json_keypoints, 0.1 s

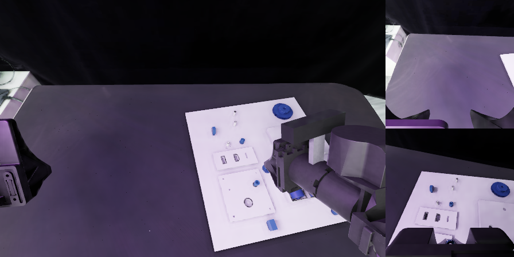R 363 -187 91, 76 19 -62, 25 -97 0, 12. L 332 256 214, 74 2 -68, 1 -100 -2, 73. Camera 215 6 491, 55 -5 -84, -8 -100 1
{"right": {"points": [271.6, -210.5, 165.2, 359.2, -171.9, 91.1, 367.1, -202.8, 91.2]}, "left": {"points": [244.0, 252.9, 294.8, 332.8, 209.2, 212.6, 331.8, 302.4, 214.8]}}

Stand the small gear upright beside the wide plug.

{"right": {"points": [233.3, -199.1, 169.1, 322.2, -160.8, 97.4, 328.2, -179.9, 97.5]}, "left": {"points": [244.1, 252.9, 294.8, 332.9, 209.0, 212.4, 331.7, 302.9, 214.7]}}
